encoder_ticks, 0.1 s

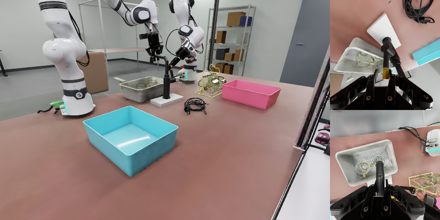R joints 40 -6 42 -128 3 131 -90, 77 14 274, 6 13 -99, 14 98 14, 27. L joints 6 -20 -66 -150 -93 129 -40, 167 43 215, -27 -67 -69, 80 -56 23, 36. Camera 990 -823 429, -64 65 -40, 71 70 1
2504,1979,2521,594,2086,3536,1019,27,2112,1818,1296,347,990,3512,1597,36

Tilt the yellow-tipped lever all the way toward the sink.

2504,1979,2521,594,2086,3536,1019,28,2022,1696,1235,278,798,3619,1711,36
